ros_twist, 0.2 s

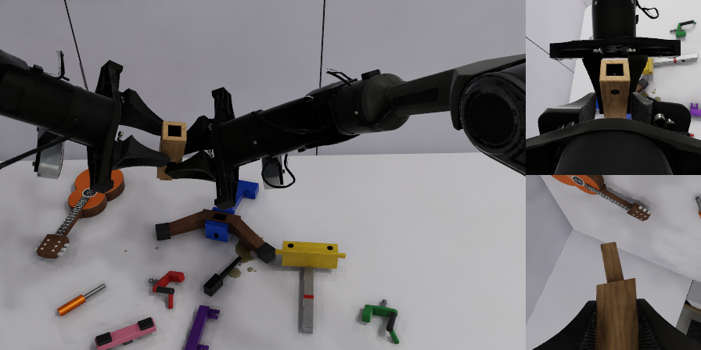R 397 63 185, 20 88 -43, -91 1 -40, 26. L 382 80 224, 27 -75 -61, -91 2 -42, 37. Camera -181 -3 618, 78 -6 -62, -8 -100 0

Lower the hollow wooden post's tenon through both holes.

right_twist: {linear: {x: 0.092, y: -0.078, z: -0.101}, angular: {x: -0.15, y: 1.08, z: -0.49}}
right_gripper: {position: 0.000}
left_twist: {linear: {x: -0.020, y: 0.107, z: 0.051}, angular: {x: 0.13, y: -0.03, z: -0.01}}
left_gripper: {position: 0.037}
